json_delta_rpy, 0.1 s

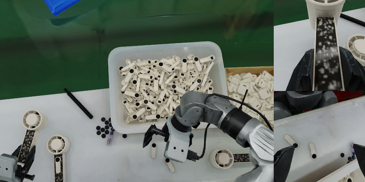R 178 -75 133, -49 45 -75, 39 88 27, 80. L 221 293 79, 85 -29 -43, -32 -95 2, 27. Camera 149 -11 867, 26 -2 -97, -10 -100 0

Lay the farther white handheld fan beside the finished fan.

{"right": {"position": {"x": -1.4, "y": -25.6, "z": -7.2}, "rotation": {"roll": -1.0, "pitch": 2.1, "yaw": -6.5}, "grip": 0.99}, "left": {"grip": 0.15}}
